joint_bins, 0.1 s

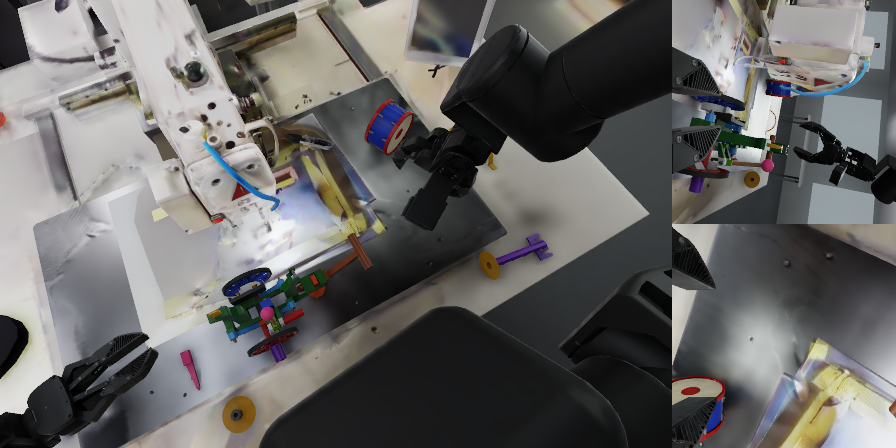R joints 15 -159 3 -140 -41 13 17, 374 -295 158, 26 -12 -96, 83 53 16, 92. L joints -75 82 -128 -92 79 -47 -61, 328 261 138, 21 -97 -8, -96 -22 14, 29. Camera 137 14 757, 35 -19 -92, -47 -88 0

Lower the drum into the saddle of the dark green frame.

145 130 117 157 126 127 151 217 128 128 128 128 128 128 128 71
